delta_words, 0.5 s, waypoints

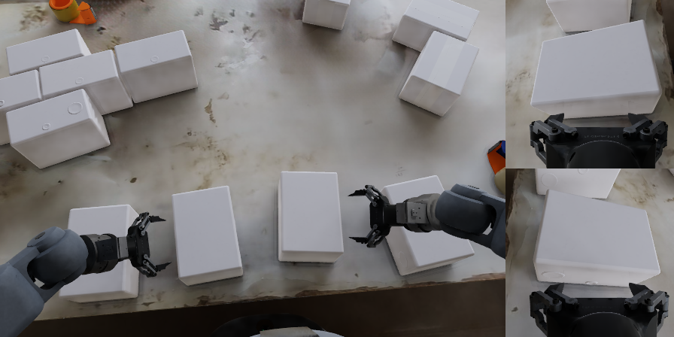R 245 896 283, -53 82 24, 2 -26 96, 102. L -210 897 219, 48 82 31, 17 26 -95, 102. Camera 996, 0 91 42, 100 0 0

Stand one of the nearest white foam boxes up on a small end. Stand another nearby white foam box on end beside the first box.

R left 11 down 23 near 1 tipaway 0 L right 12 down 22 tipaway 0
